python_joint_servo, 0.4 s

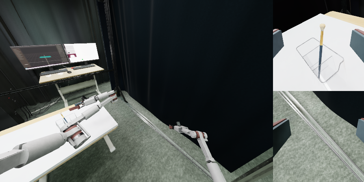R joints 110 -78 -87 -78 16 51 -7, 701 -397 -161, 74 1 -67, 0 -100 -2, 78. L joints -140 -96 131 -47 42 138 -87, 625 487 176, -28 93 -25, 93 20 -30, 78. Torso joints 301. Base. Camera 104 -3 627, 86 -1 -51, -1 -100 -1
right.servo_j([1.918, -1.369, -1.514, -1.357, 0.280, 0.894, -0.117])
right.gripper.move(0.078)
left.servo_j([-2.449, -1.668, 2.294, -0.817, 0.728, 2.407, -1.523])
left.gripper.move(0.078)
torso.move(0.301)
base.move(0.000, 0.000, 0.000)

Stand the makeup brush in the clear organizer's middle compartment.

finish()
